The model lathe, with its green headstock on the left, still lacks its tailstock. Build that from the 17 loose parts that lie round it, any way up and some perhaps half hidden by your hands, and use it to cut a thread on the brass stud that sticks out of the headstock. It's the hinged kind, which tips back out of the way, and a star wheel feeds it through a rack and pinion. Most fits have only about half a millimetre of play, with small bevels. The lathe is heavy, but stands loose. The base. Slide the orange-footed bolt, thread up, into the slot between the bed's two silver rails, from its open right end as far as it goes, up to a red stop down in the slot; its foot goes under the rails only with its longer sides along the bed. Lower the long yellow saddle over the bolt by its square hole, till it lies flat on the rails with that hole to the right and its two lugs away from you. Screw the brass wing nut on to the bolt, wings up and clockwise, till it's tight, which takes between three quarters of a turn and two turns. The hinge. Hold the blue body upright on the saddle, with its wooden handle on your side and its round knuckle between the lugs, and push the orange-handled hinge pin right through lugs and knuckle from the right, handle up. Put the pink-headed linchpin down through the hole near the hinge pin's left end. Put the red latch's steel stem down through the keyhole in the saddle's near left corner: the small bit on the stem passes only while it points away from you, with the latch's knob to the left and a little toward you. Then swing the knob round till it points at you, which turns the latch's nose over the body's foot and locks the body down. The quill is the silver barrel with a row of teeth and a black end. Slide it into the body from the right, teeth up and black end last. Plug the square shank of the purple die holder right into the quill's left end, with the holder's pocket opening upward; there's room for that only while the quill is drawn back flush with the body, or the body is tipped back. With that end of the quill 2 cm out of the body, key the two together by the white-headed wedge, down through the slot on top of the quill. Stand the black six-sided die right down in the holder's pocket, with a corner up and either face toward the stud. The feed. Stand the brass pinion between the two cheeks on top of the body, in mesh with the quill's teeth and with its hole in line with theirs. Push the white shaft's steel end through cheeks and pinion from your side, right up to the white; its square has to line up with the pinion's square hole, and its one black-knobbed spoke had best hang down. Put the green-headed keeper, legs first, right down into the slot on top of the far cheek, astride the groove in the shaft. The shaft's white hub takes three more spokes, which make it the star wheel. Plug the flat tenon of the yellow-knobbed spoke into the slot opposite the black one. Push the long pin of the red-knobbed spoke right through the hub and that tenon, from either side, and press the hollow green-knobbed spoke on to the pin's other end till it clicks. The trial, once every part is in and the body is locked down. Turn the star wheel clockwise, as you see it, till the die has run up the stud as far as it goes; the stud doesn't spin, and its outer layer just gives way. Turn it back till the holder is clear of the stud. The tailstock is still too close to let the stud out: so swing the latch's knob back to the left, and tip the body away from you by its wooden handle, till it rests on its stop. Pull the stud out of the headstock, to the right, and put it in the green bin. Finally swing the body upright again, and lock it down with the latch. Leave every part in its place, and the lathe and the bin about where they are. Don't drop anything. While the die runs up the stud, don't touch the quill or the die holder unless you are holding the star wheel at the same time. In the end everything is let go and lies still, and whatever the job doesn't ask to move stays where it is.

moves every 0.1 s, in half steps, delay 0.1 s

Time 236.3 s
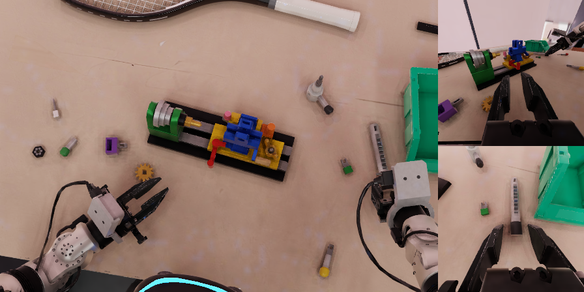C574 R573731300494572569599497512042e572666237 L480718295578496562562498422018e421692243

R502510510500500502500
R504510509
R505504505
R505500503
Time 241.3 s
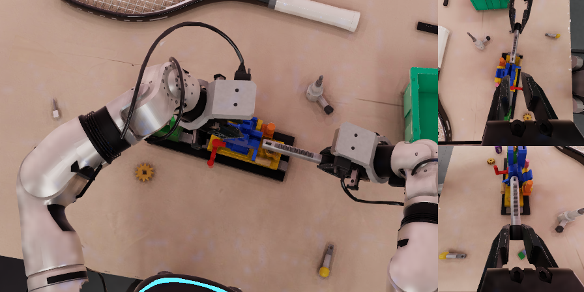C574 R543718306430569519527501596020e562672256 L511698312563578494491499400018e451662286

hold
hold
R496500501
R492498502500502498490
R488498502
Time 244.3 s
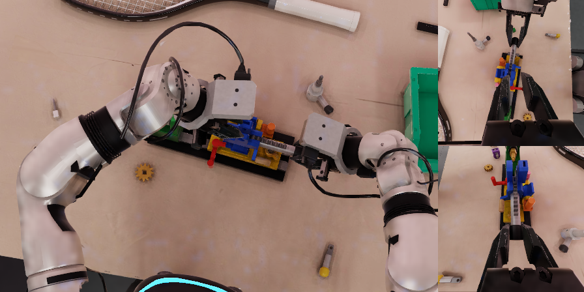C574 R532718309432570520528500596020e560669258 L511698312563578494491499400018e451662286

R479498506
R485500505
R485500505
R485500505
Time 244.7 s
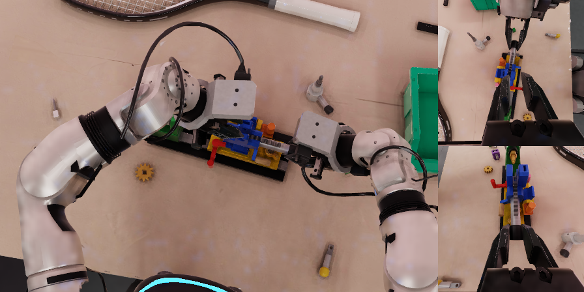C574 R530718310432570520528500596020e560669258 L511698312563578494491499400018e451662286

R486500503
R490500502
R494498501
R496498501
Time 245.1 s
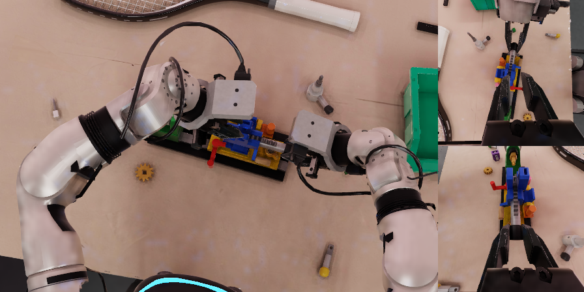C574 R528718310432570520528500596020e560669259 L511698312563578494491499400018e451662286

hold
hold
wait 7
L471502500499496494532
L441502500500492490532
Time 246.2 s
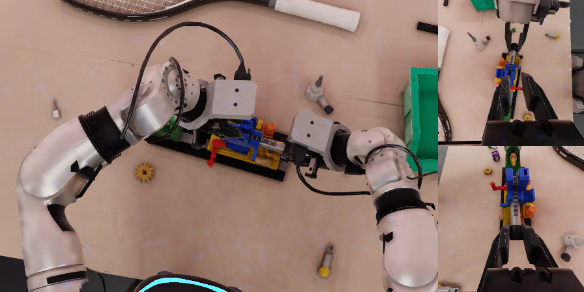C574 R528718310432570520528500596020e560669259 L510698312563578494491499400023e450662285

L434500495500494488520
L441506491500498490500
L440514496500498492500
L439520500501496494500
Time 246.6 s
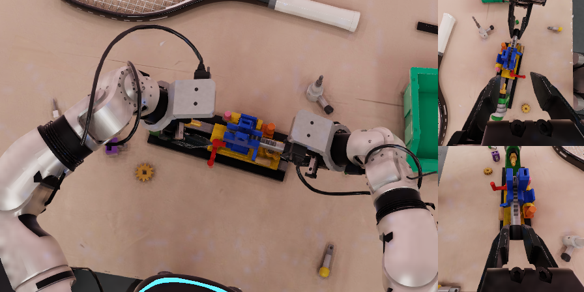C574 R528718310432570520528500596020e560669259 L495700313566575499499500400049e438664281

L441522500502498498500
L439526500502498500500
L437526502
L435530501503498504500
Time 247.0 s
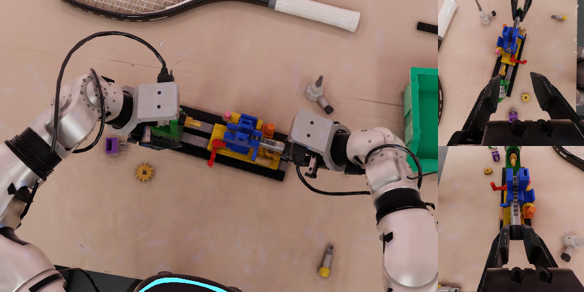C574 R528718310432570520528500596020e560669259 L484704313567574501501500400049e431665276

L431534502501498506500
L431534502502498508500
L431538502502500510500
L427540500500498512500
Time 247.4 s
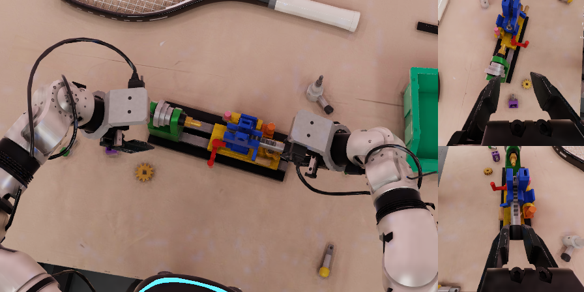C574 R528718310432570520528500596020e560669259 L474709314565576503502501400049e427666272

L428540498500498512500
L430540498498500513500
L436538498498500513500
L442534497498500513500
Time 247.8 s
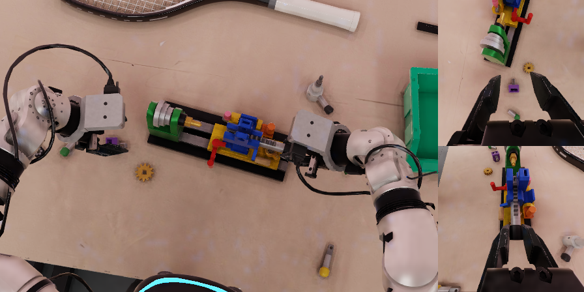C574 R528718310432570520528500596020e560669259 L461715314559580504503502400049e425667270

L454530495498500511500
L460528496498500509500
L465526499495500507500
L471524498495500507500
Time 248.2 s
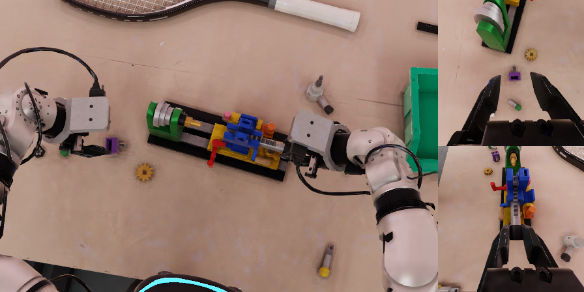C574 R528718310432570520528500596020e560669259 L455718315556583503503502400049e425668270

L475520497497500507500
L476518495497500507500
L478520494497500505500
L478520494495500505500
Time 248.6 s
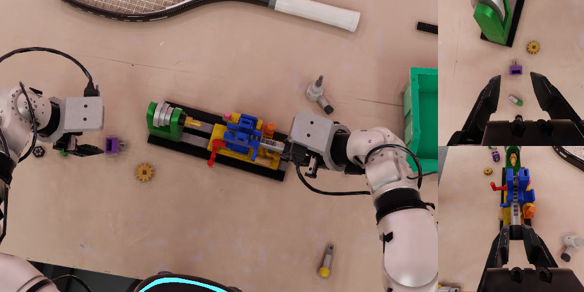C574 R528718310432570520528500596020e560669259 L453720315554584503502502400049e425669270

L480520494495498505500
L484516493
L491512494
L493510493
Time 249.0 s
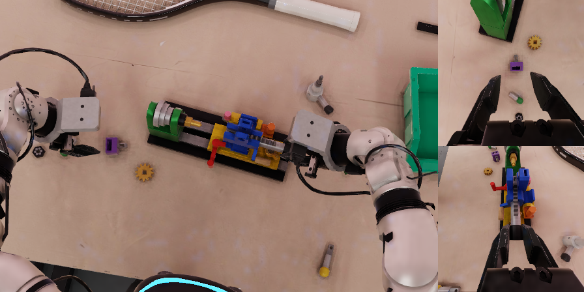C574 R528718310432570520528500596020e560669259 L451721315553585503503502400049e426670271

L493510493
L493510493
L495510493
L496508493
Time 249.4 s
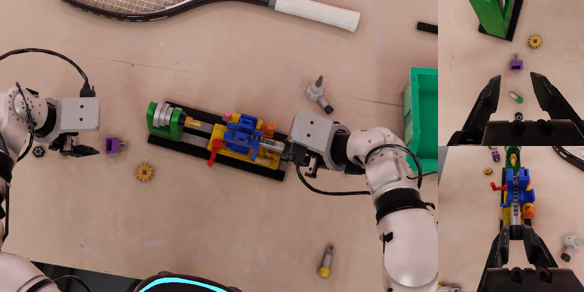C574 R528718310432570520528500596020e560669259 L451722315553585503503501400049e426670271

L497504495
hold
hold
hold
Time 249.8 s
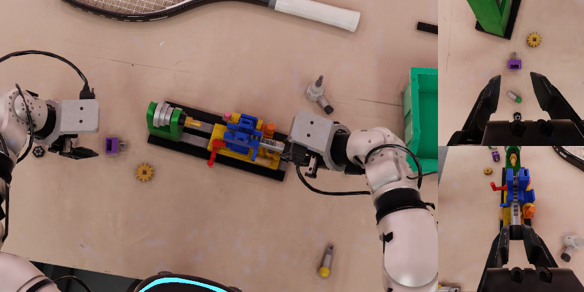C574 R528718310432570520528500596020e560669259 L450723315552585502503500400049e426670270

hold
L506516501
L514530499
L513526502
L511524502500500502500
L511524502
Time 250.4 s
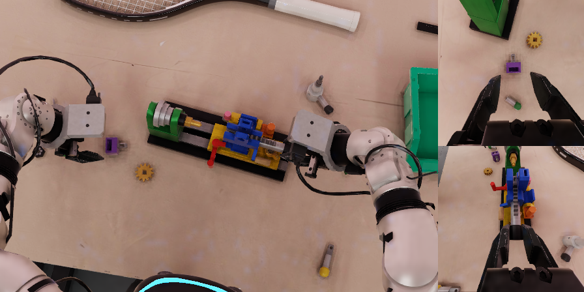C574 R528718310432570520528500596020e560669259 L452726314552585501503499400049e426672271

L513526502
L506518501
L506514501
L506514501500500502500
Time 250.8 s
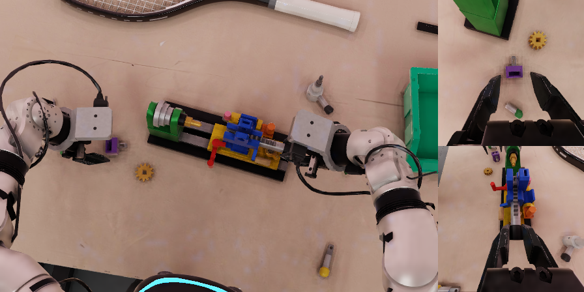C574 R528718310432570520528500596020e560669259 L454730314552586501503499400049e428674272

L508514500
L506516501
L506516501
L506514501
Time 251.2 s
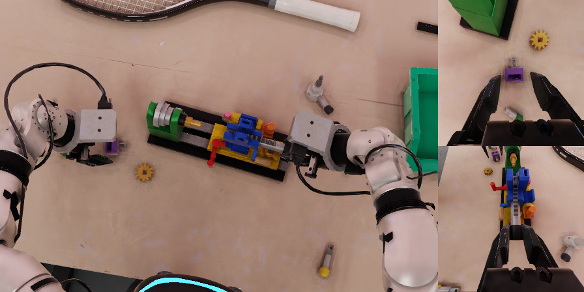C574 R528718310432570520528500596020e560669259 L455733314551586501503499400049e428675272

L504508501
L502504502
L502502502500502502460
L502502502500502502460
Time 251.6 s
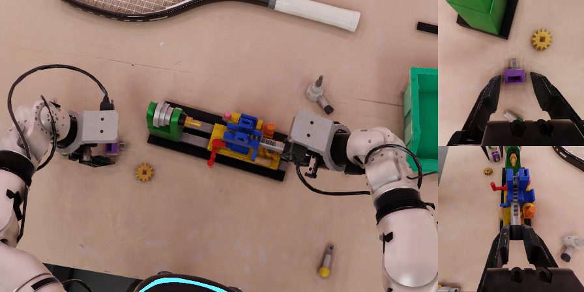C574 R528718310432570520528500596020e560669259 L455733314551586501503499400043e429675272

L502500502500500502464
L502500502500500500473
L500500502500500500473
L500500502500500500473
